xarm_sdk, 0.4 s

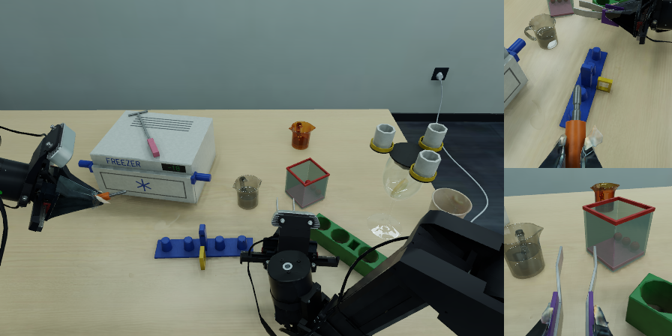R 405 -41 68, 98 -4 -17, -5 -100 -5, 26. L 371 284 196, 25 -80 -55, -95 -30 0, 13. Camera -34 30 605, 76 0 -65, -1 -100 0
right.set_servo_cartesian([405.1, -40.9, 68.4, -163.7, -79.8, -18.7])
right.set_gripper_position(253)
left.set_servo_cartesian([370.9, 283.9, 196.0, 179.9, -56.5, -72.4])
left.set_gripper_position(122)

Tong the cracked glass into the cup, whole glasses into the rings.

right.set_servo_cartesian([406.3, -41.7, 29.8, -174.9, -80.3, -7.1])
right.set_gripper_position(233)
left.set_servo_cartesian([370.8, 284.0, 195.9, 179.9, -56.5, -72.4])
left.set_gripper_position(0)
